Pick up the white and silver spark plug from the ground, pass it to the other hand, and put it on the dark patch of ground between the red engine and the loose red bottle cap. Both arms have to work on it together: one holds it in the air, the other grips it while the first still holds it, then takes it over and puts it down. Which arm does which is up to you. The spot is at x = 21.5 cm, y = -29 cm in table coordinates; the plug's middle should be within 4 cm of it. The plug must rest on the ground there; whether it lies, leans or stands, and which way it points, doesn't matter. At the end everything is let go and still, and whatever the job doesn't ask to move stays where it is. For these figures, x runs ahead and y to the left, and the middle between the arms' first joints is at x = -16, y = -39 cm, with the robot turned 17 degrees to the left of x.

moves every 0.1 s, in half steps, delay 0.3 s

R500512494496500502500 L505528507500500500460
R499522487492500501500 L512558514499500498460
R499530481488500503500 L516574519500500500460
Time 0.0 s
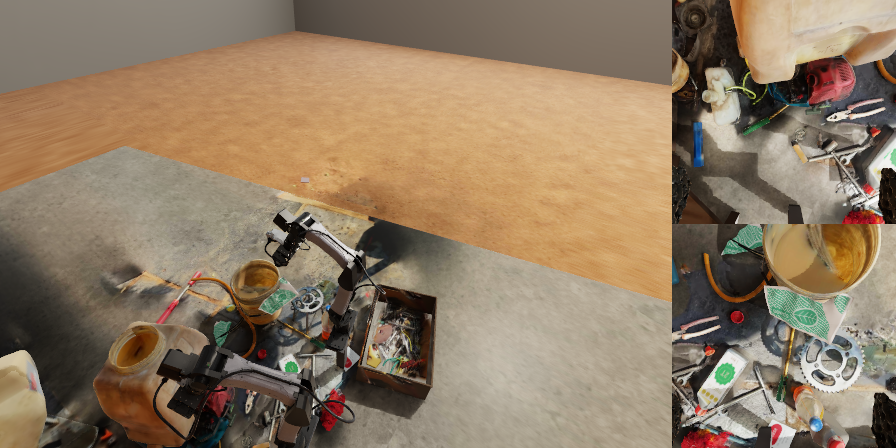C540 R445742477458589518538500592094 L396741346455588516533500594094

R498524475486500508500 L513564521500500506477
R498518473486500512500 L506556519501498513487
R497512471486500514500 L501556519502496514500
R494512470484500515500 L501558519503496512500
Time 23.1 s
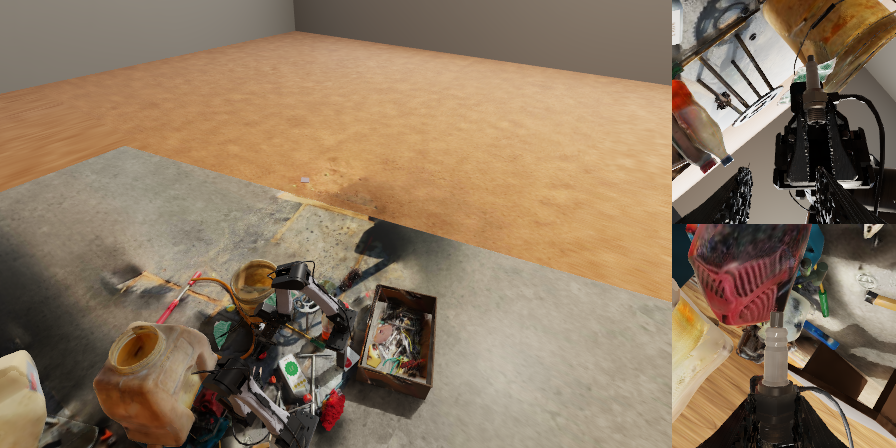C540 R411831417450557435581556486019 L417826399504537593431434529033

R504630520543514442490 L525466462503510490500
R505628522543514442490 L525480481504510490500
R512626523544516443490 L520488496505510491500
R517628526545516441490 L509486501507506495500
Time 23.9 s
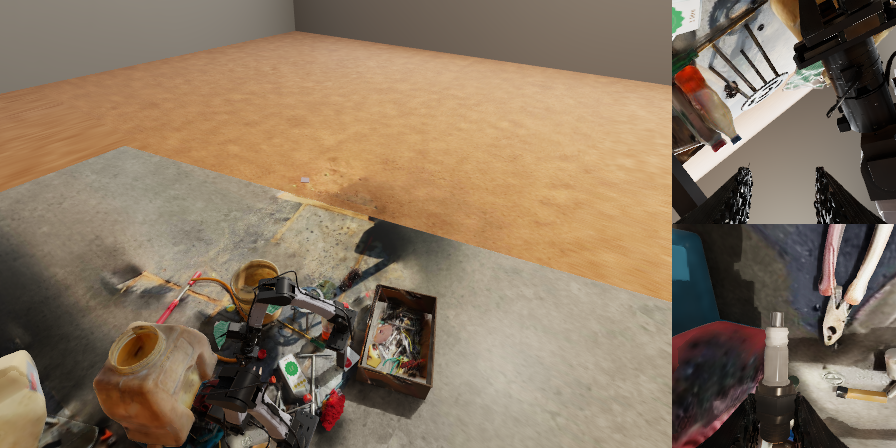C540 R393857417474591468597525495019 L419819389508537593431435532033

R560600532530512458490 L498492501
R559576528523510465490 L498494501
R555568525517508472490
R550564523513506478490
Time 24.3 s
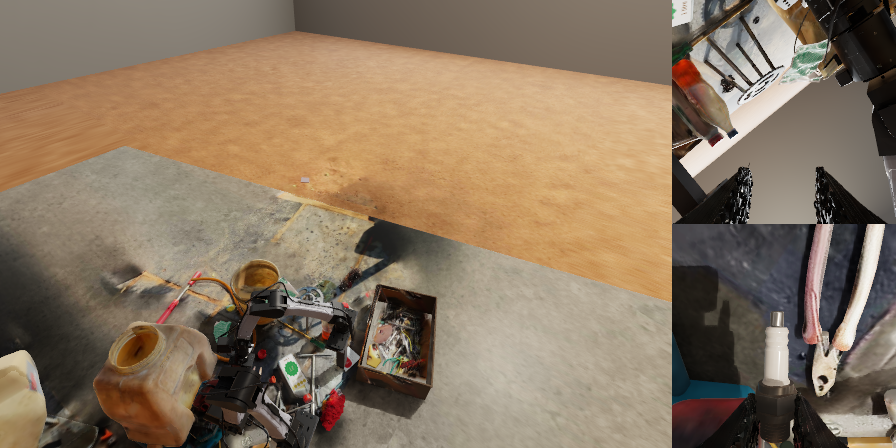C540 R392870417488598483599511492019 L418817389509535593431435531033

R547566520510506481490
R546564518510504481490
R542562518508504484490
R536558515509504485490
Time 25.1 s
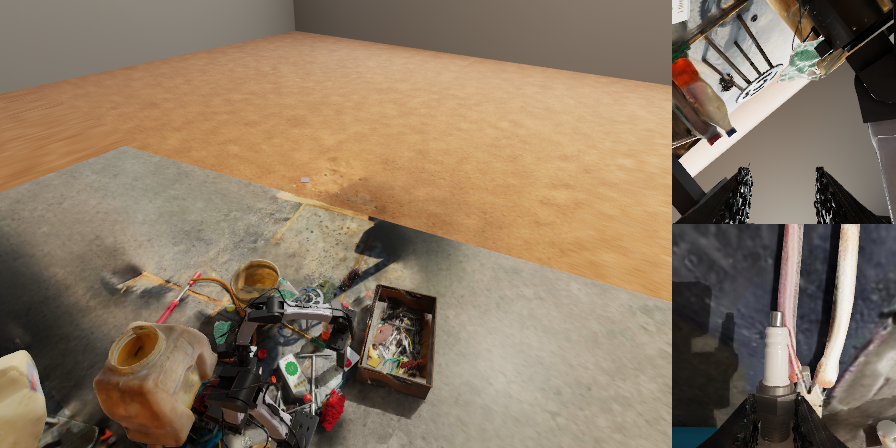C540 R395877419494599487599505491019 L418816389509534594431434531033

R534542514508504488490
R532540515508502488490
R534540514508502488490
R534540514506502489490
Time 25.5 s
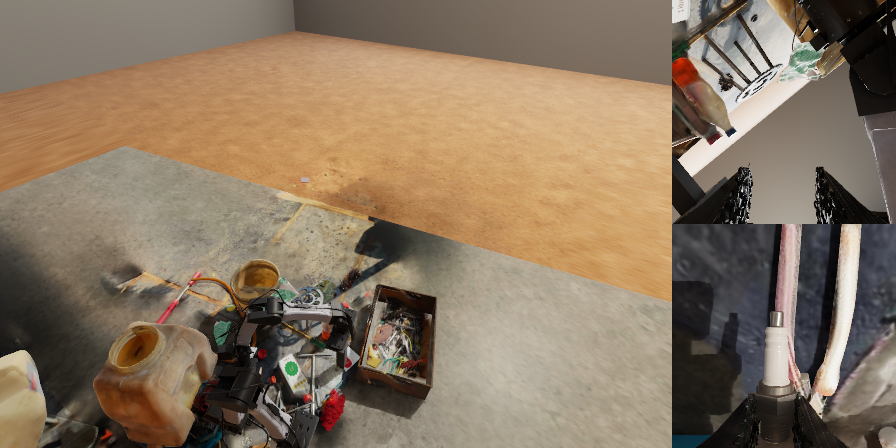C540 R395879419494599487599504490019 L418816389509534594431435530033

R533536512506502487490
R523524510505502491490
R511508506502502495490
R505498502
R503496501
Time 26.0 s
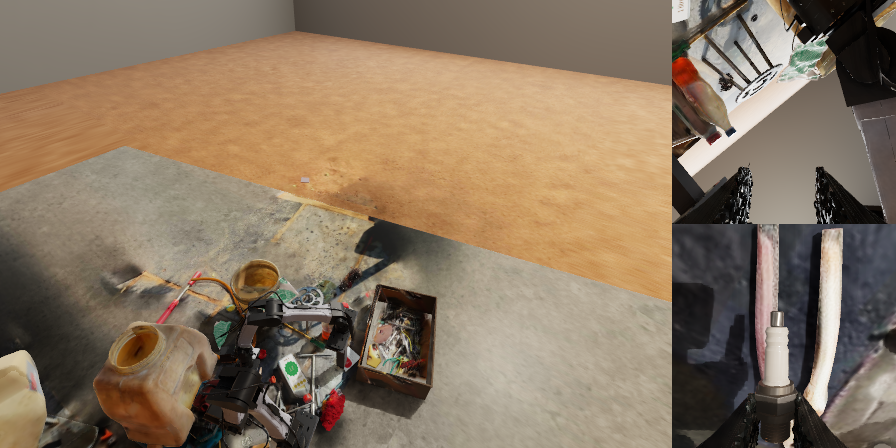C540 R399884420498599490599501490019 L418816389509534594431435530033

R503496501
R500496500
R500496500
R497496499
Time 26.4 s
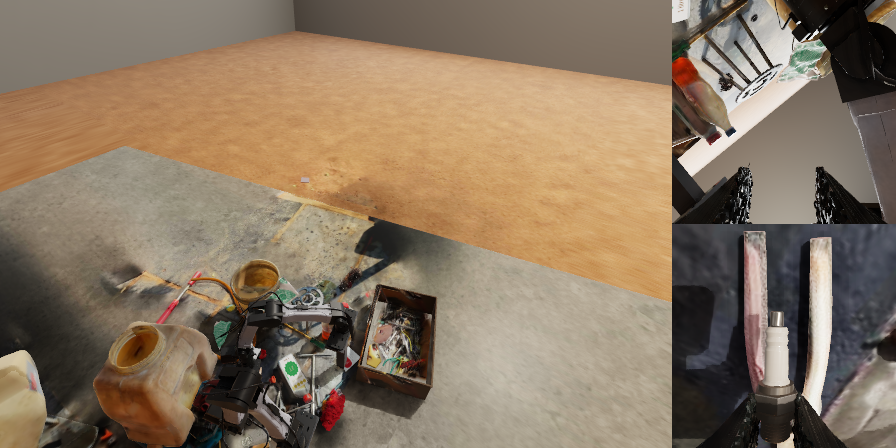C540 R400884421499600490599500489019 L418816389509534594431435530033

R497496499
R497496499
R497496499
R497496499
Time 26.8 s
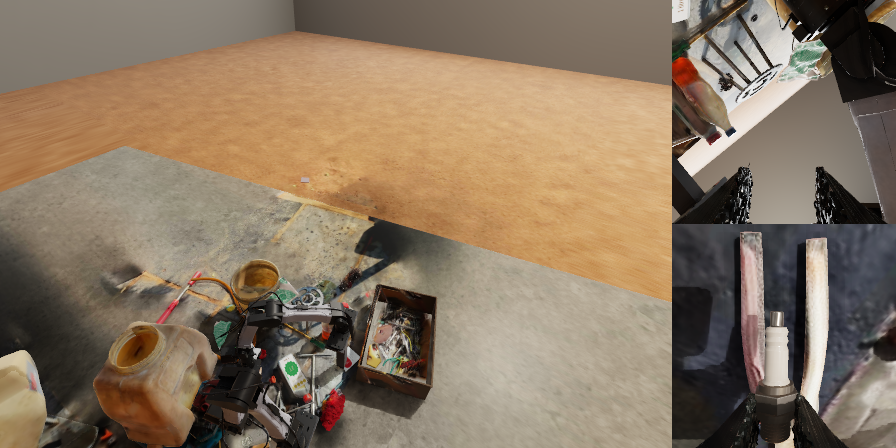C540 R400884421500600490599499489019 L418816389509534594431435530033

R502510499494498502490
R504518498490496502490
R507526497488496503490
R507526495488494503490
R508534499490494502490
R509536501492496501490
R507538501494496502490
R500536500494496502490
R493532499493496505490
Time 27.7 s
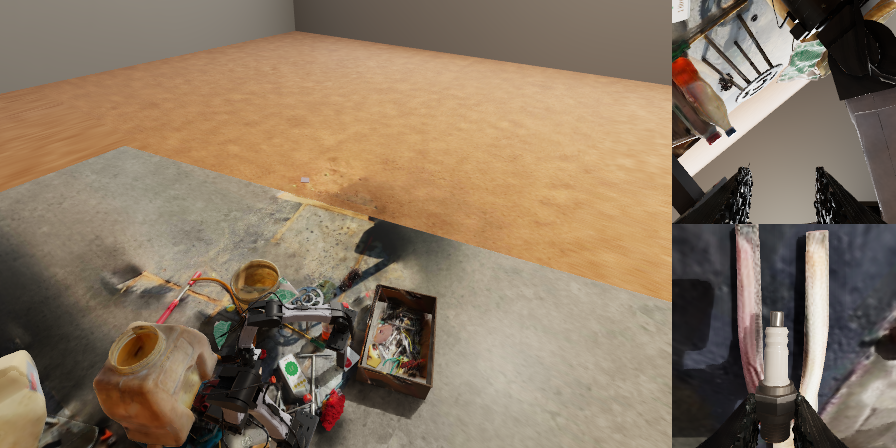C540 R401886420500599488599498490019 L418816389509534594431435530033

R491526499494496507490
R496520500493496505490
R497518499495496504490
R497518499495496504490
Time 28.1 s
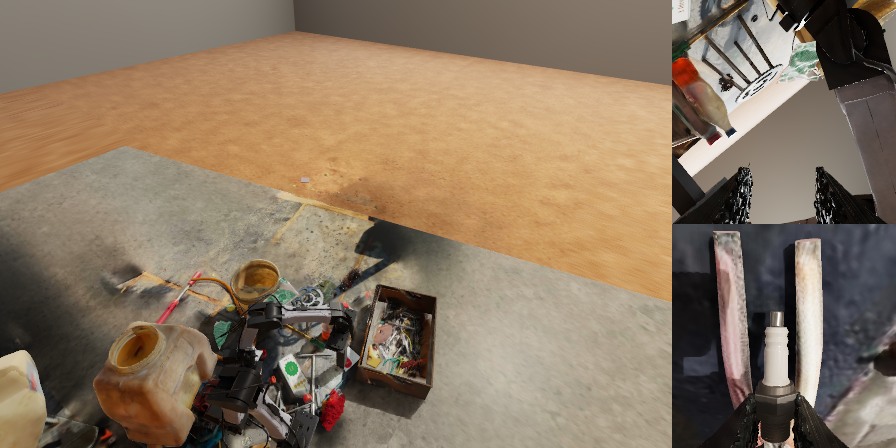C540 R401889420501599488599498490019 L418816389509534593431435531033

R497518499495496504490
R497518499495496504490
R500514500494496502490
R498508501
R496504502
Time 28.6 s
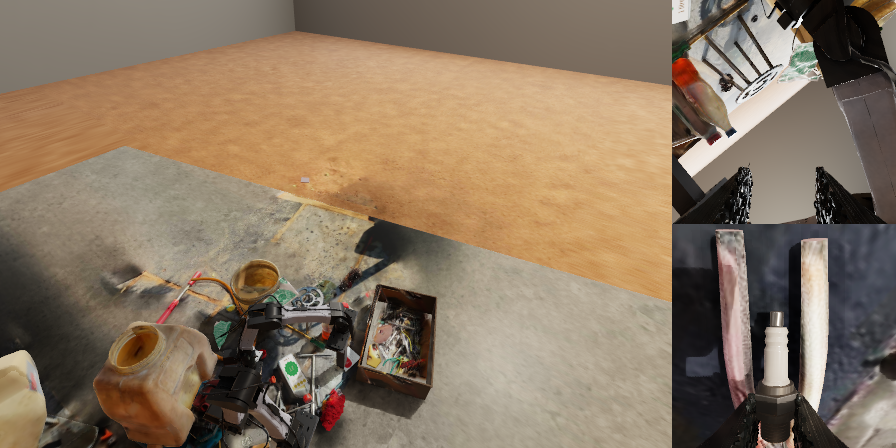C540 R401891420500599487600499491019 L418816389509534593431435531033

R496504500
R496506500
R496504500
R498504501
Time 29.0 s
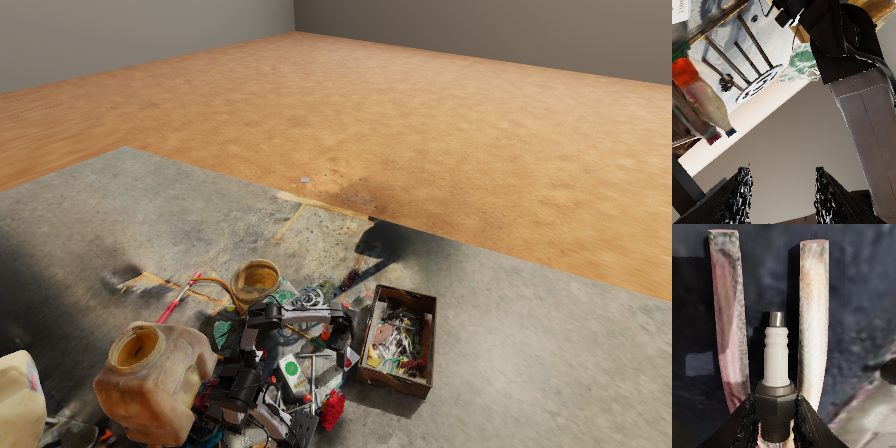C540 R401891420501599485600498491019 L418816389509534593431435531033

R500504500
R500504500
R500504500
R500504500
R500504500
R500504500501500502516
R500504500501500502516
R501504502501502502514
R507492501
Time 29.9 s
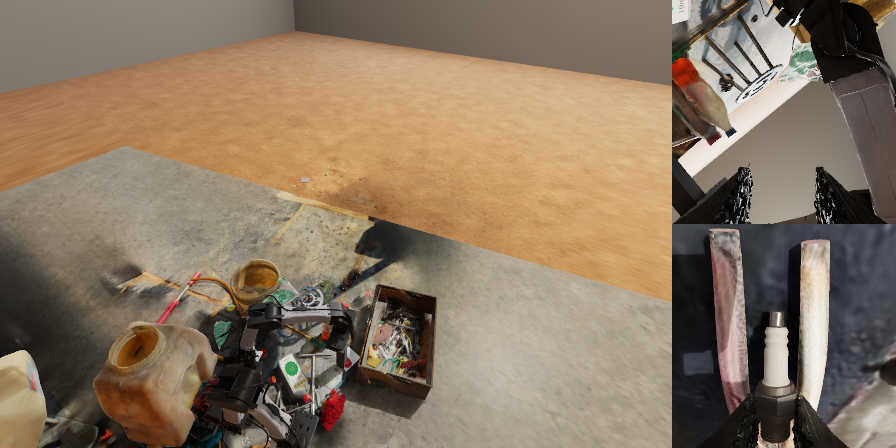C540 R401891420501599485600498492020 L418816389509534593431435531033

R510492503
R512492502502502495500
R512448502502502495500
R512402502502502495500
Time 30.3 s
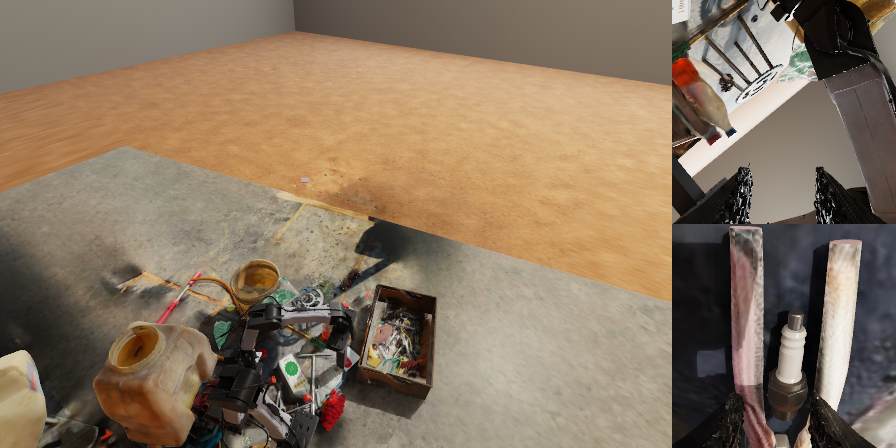C540 R399892420497599485600502493034 L418816389509534593431435531033

R504360500
R479328496
R465362495499502507500
R479412496
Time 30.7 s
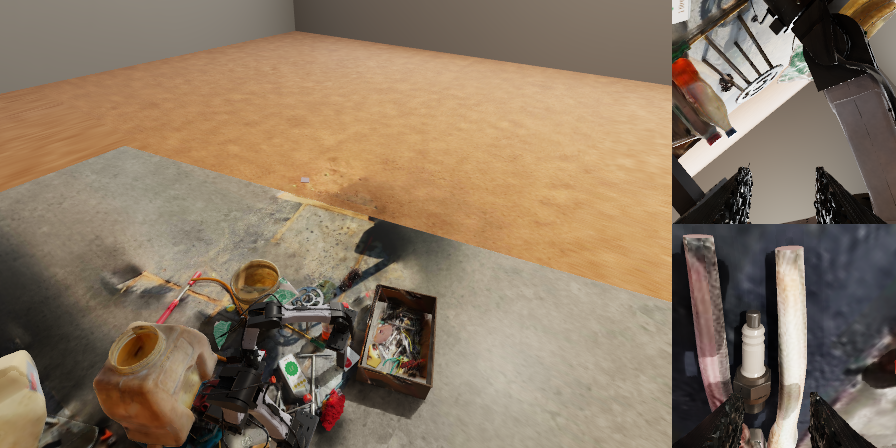C540 R405889420501599485600497492034 L418816389509534593431435531033

R502462499
R520486501501502491500
R513484501501502493500
R509484501
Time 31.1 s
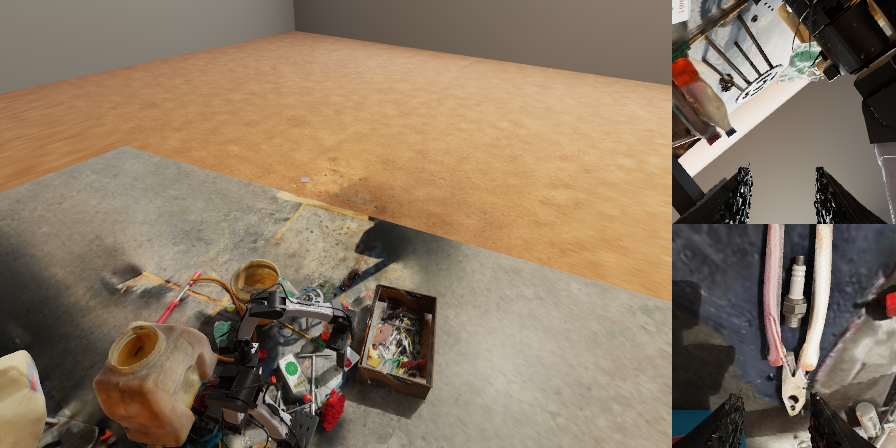C540 R399871420496599484600503492034 L418816389509534593431435531033

R504484500
R499482498
R490482497
R488482496
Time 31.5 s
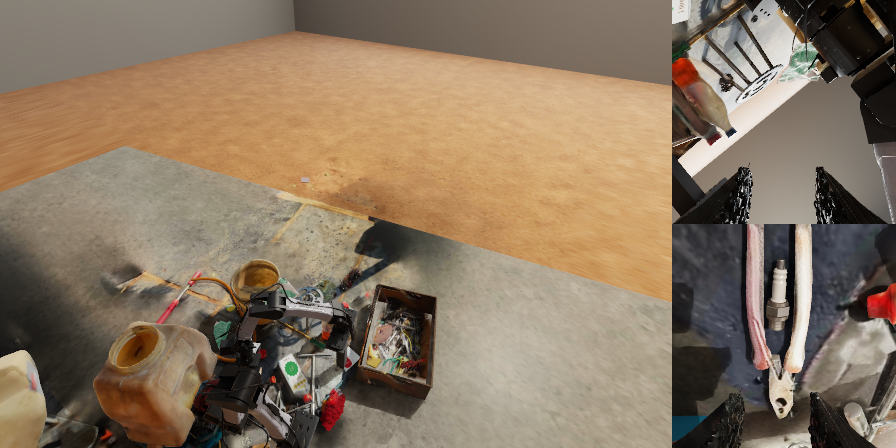C540 R402871420500599485600499492034 L418816389509534593431435531033

R488488498
R493494499
hold
hold
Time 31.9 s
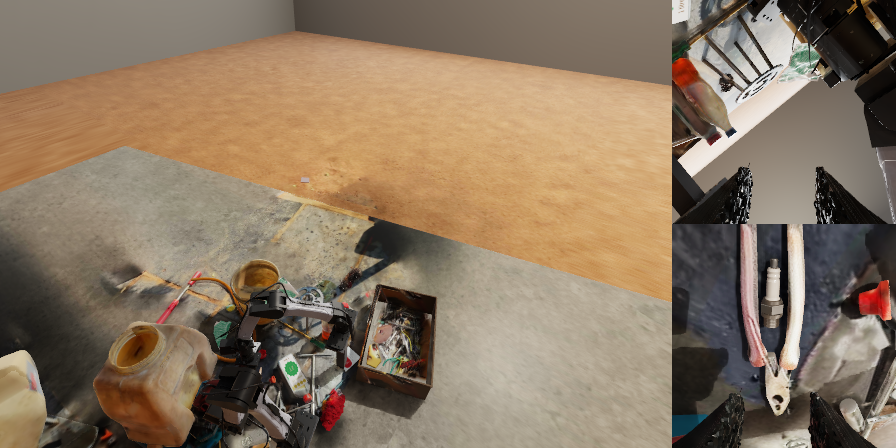C540 R401869420500599485600499491034 L418816389509534593431435531034

hold
hold
hold
hold
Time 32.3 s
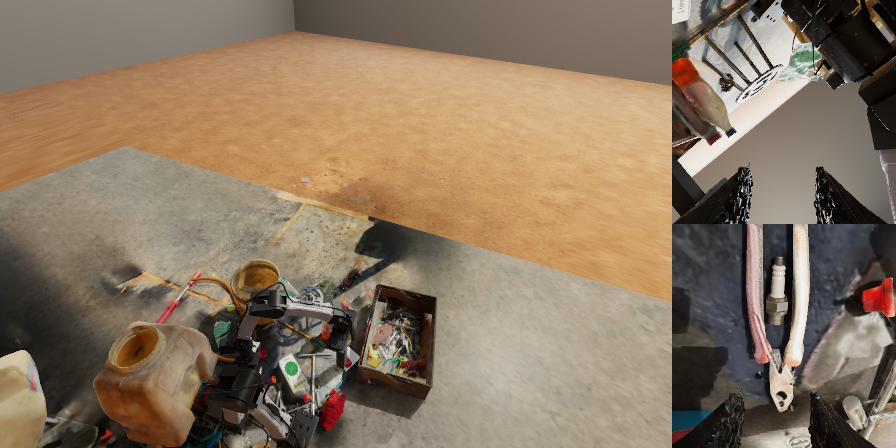C540 R401869420499599485600499491034 L418816389509534593431435531034

hold
hold
hold
hold
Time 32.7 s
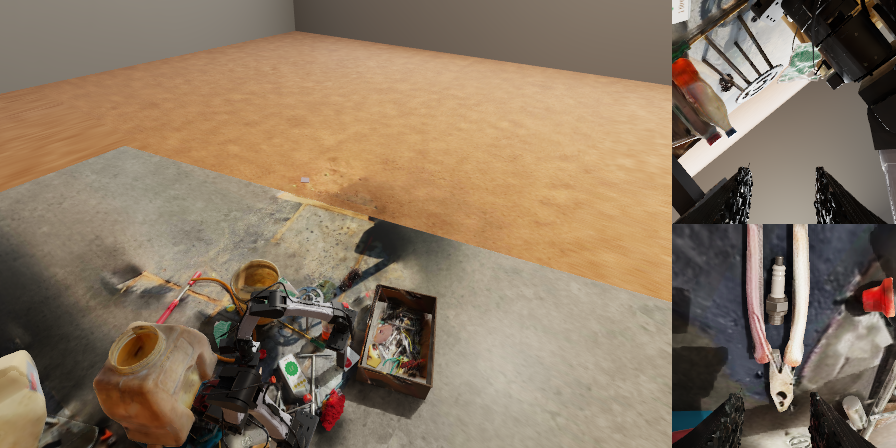C540 R401869420499599485600499491034 L418816389509534593431435531034

hold
hold
hold
hold
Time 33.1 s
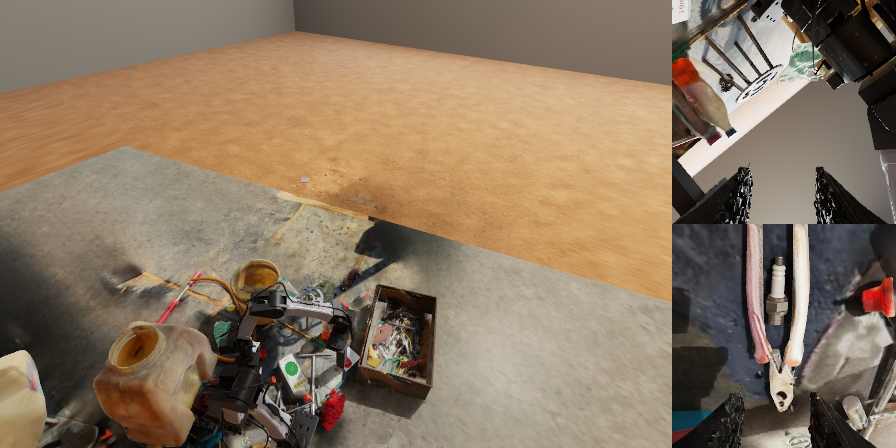C540 R401869420499599485600499491034 L418816389509534593431435531034

done
